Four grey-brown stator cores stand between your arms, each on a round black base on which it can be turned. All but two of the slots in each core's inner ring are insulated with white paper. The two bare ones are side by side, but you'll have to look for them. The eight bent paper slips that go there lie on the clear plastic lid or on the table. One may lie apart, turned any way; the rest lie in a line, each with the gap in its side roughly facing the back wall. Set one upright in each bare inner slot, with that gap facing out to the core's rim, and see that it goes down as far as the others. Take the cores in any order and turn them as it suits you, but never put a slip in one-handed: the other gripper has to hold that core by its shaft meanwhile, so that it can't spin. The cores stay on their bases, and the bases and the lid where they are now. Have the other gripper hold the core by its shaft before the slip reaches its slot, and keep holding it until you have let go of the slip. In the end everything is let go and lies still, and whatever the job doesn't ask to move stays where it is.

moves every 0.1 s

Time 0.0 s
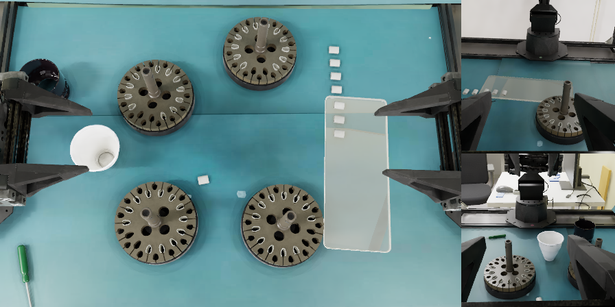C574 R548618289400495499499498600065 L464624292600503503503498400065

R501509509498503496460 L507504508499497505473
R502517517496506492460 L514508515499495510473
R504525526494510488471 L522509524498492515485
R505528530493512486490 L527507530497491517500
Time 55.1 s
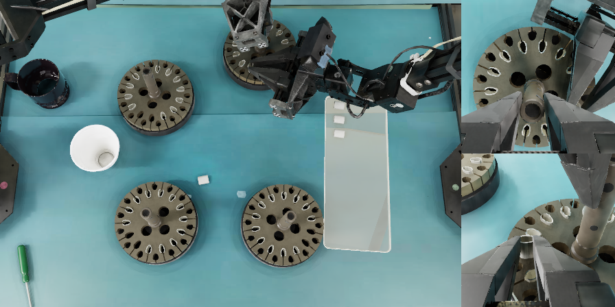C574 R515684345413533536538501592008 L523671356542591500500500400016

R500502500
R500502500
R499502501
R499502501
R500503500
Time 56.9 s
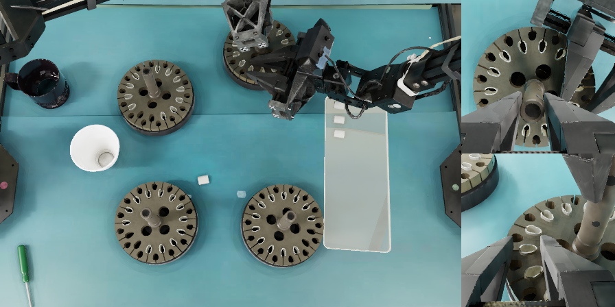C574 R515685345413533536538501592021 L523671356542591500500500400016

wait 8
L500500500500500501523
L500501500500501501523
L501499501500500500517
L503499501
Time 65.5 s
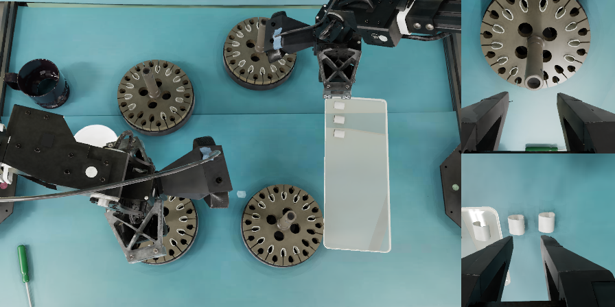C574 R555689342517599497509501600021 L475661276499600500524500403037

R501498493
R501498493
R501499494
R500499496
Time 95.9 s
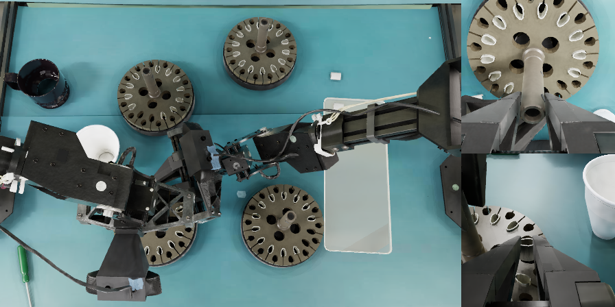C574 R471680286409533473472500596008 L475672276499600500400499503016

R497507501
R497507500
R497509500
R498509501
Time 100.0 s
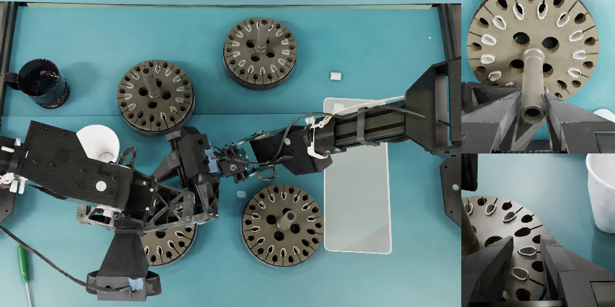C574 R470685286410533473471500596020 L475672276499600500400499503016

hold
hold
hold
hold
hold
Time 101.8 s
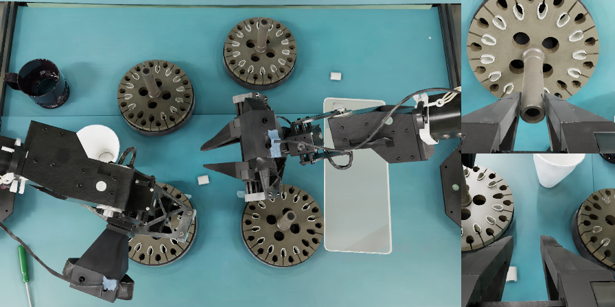C574 R498664297414551498488484598021 L475672276499600501407499536016

R538495521506508490500 L500500500500514500490
R539499523506508489500 L500500500500506500490
R539501524505508489500
R539506524505508487500
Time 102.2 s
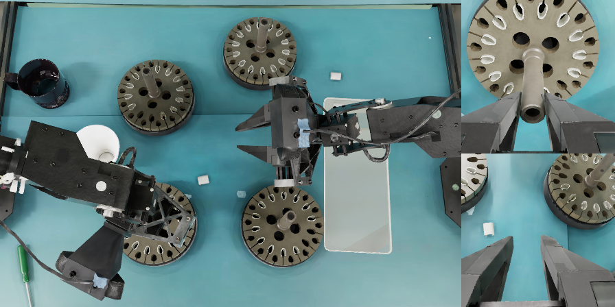C574 R511661304421560511496477597021 L475672276499600501410499544016

R539509524503509486500
R535511522501508486500
R535513522499510485500
R536516522499510484500
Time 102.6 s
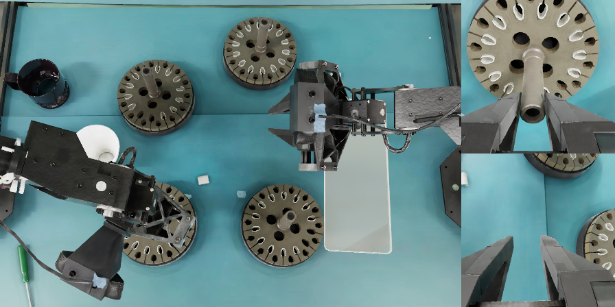C574 R523663312433571519501475597021 L475672276499600501410499544016

R530515518500507486500
R529518518499507484500
R532521519499507482500
R524517515499506486500
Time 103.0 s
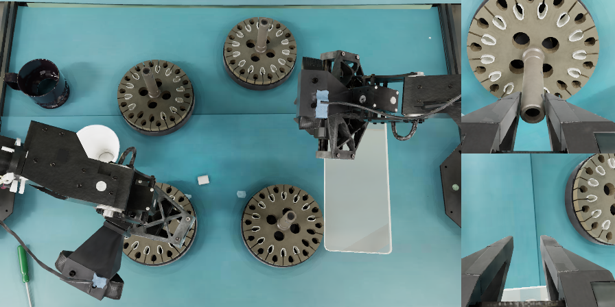C574 R534667317448582524505475597021 L475672276499600501410499545016

R522517515498506486500
R524519516496506483500
R526523519495508479500
R524523520494508479500
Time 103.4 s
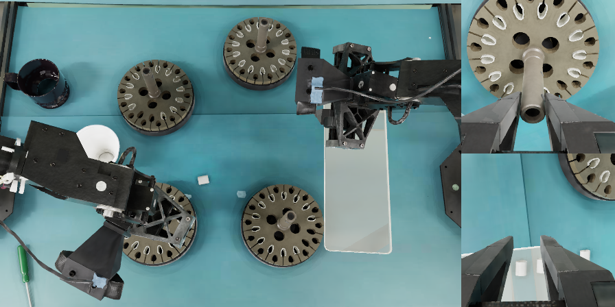C574 R543673322468592523508478597021 L475672276499600501410499545016

R521523517492507479500
R520522515491507479500
R518521514490506480500
R515520512490505481500
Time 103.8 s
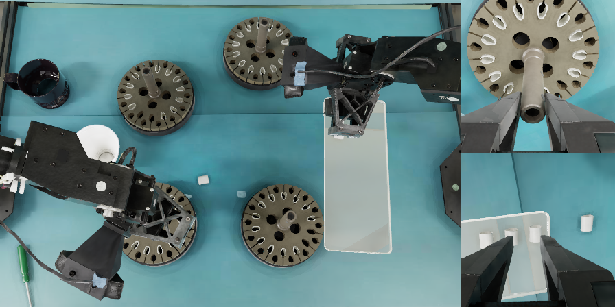C574 R550679327492599515511486598021 L475672276499600501410499545016

R509515509493504487500
R508514506493503488500
R506513505492502489500
R507512506492502489500
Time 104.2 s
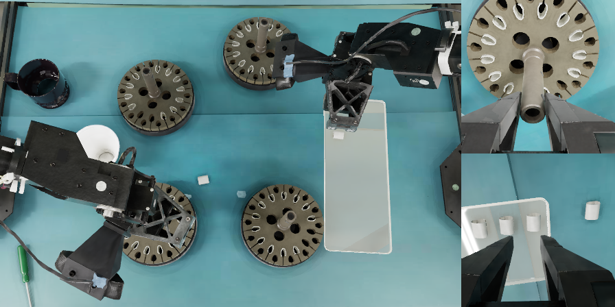C574 R553683328506600506514493599021 L475672276499600501410499545016

R505510505494502492500
R504510505496502493500
R503509504496501495500
R504510504496501495500
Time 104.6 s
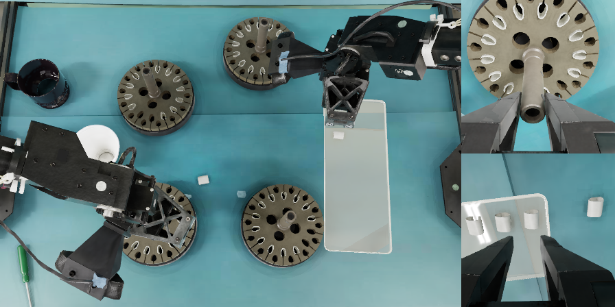C574 R555685329512599501516497599021 L475672276499600501410499545016

R504511505496501495500
R503510504497501495500
R502507503498501497500
R501505502
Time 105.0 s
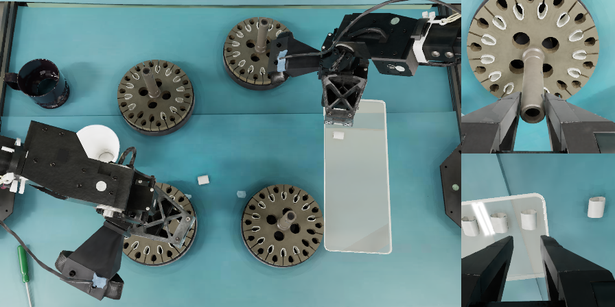C574 R556687330515599499517499599021 L475672276499600501410499545016

R501504501
R501504502
R500503502
R501503502
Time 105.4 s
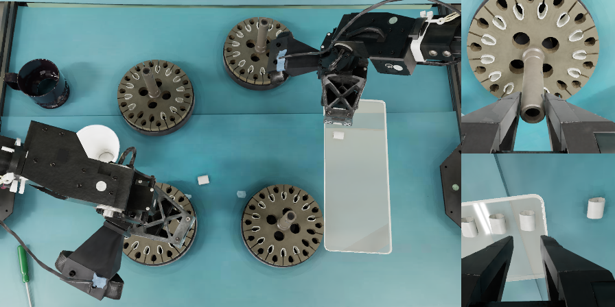C574 R556688330516599498517499599021 L475672276499600501410499545016

hold
hold
hold
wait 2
R499506499
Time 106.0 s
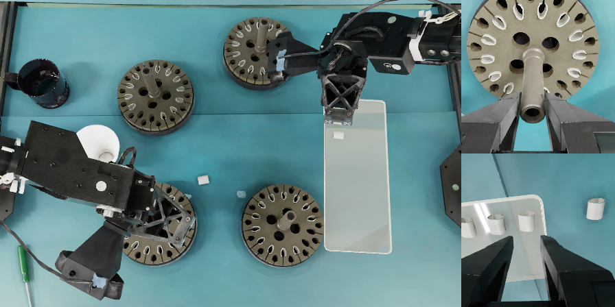C574 R556688330517599498517499599021 L475672276499600501410499545016

R498512499
R499514499500499500500
R500514498
R501511498
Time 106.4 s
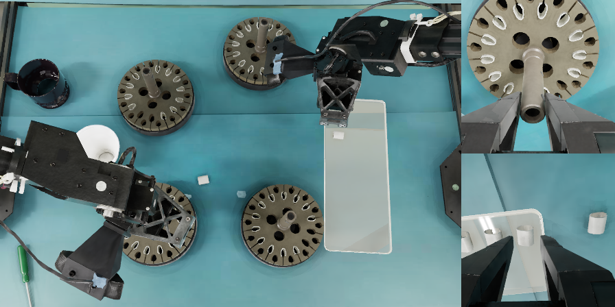C574 R555692331516599498517499599021 L475672276499600501410499545016

R502511497
R503510496
R504511496
R505511496
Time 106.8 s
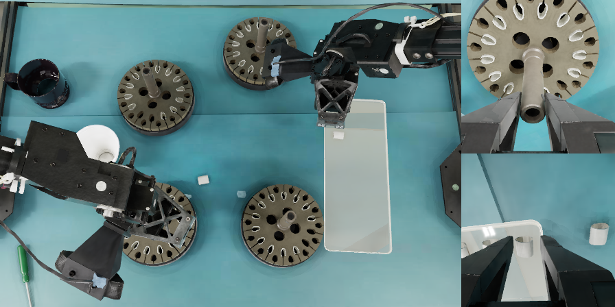C574 R554695331515599498516499599021 L475672276499600501410499545016

R505509496
R505505495
R505505495
R505505495
R505505496
R505505495
R505505496500499498480
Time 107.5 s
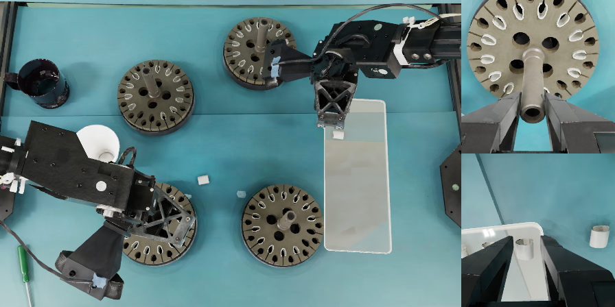C574 R554695332515599499516499599015 L475672276499600501410499545016

R505505495500499498480
R505505494499500499491
R504505494
R504504494
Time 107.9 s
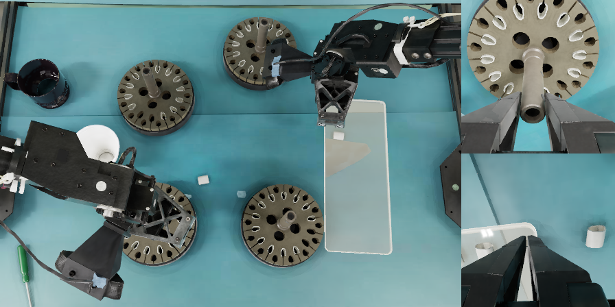C574 R555695332515599499516498599000 L475672276499600501410499545016

R503504494
R503504494
R503504494
R504504493
R504504494
R503503494
R503503494
R503503494
R504504494
R504504494499500498520
R504504493499500498520
R505505493499500498515
R505504496
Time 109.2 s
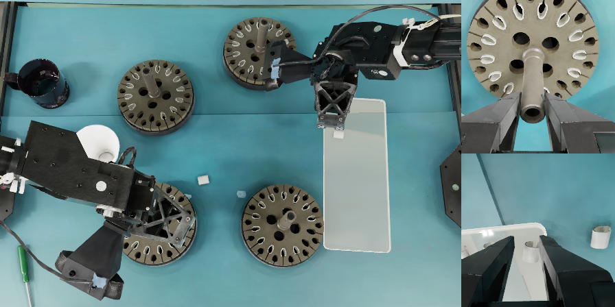C574 R554695331516599499516499599019 L475672276499600501410499545016

R504503497
R505503497
R505503497
R504498497
R503491498
R504482498
R501473499
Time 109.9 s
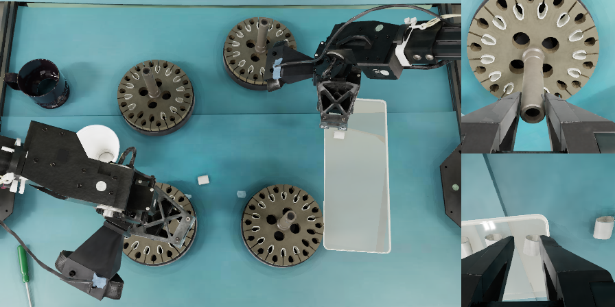C574 R556693330518598497516500599019 L475672276499600501410499545016

R499477500
R496484501
R495491502
R494492502501499503500
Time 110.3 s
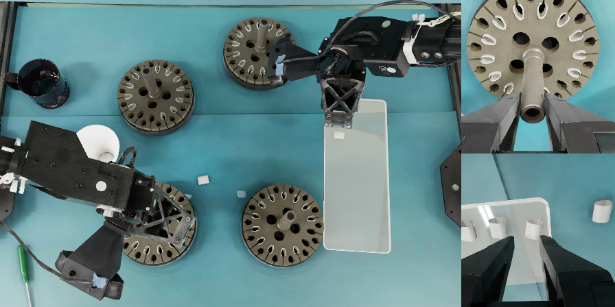C574 R557690330519598497517500599019 L475672276499600501410499545016

R494492502501499503500
R495492502501499503500
R496494502
R497496502
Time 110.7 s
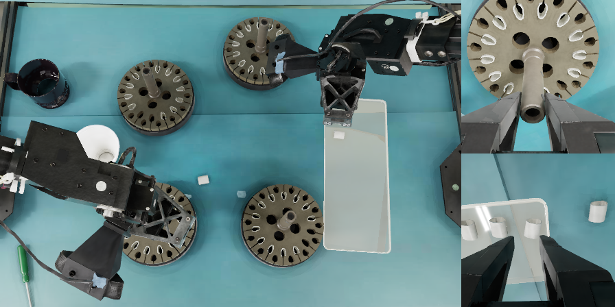C574 R556689330517599498516499599019 L475672276499600501410499545016

R499498500
hold
hold
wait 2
R502503500500505500500
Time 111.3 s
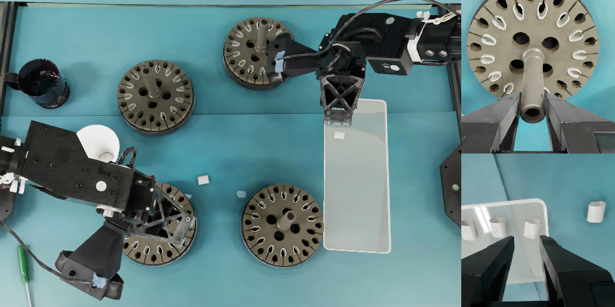C574 R556688330516599498516499599019 L475672276499600501410499545016

R505505501500509499500
R507507502500512499500
R509509502499514499500
R509513502499510499500
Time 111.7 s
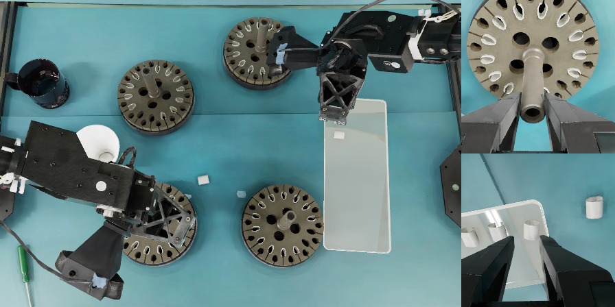C574 R556689331515599497528499596019 L475672276499600501410499545016

R508515500499505498500
R508517498499502498500
R507514498499502497500
R507513499499502497500
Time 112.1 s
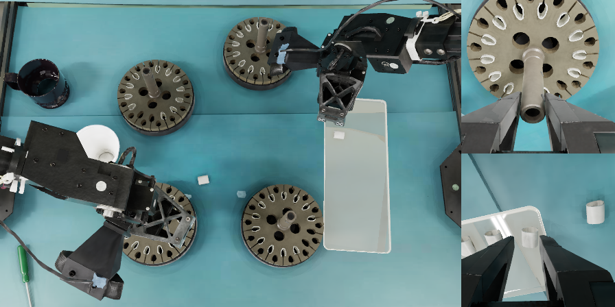C574 R556692331514599497530499596019 L475672276499600501411499545016

R507514498499502497500
R507515498499501498500
R507515498
R507512498499501497500
